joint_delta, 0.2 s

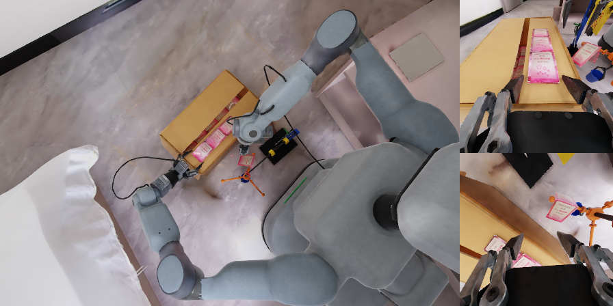R joints 25 71 -88 101 -42 40 -47, 366 11 247, 3 8 -100, -69 72 4, 71. L joints 5 -42 66 -51 -53 -31 66, 482 187 232, -2 -85 -53, -100 4 -3, 75. Camera 289 177 1285, 9 -10 -99, -75 -66 0

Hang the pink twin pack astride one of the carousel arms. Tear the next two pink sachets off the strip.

R521474494511381555583501 L500500500500500500500501
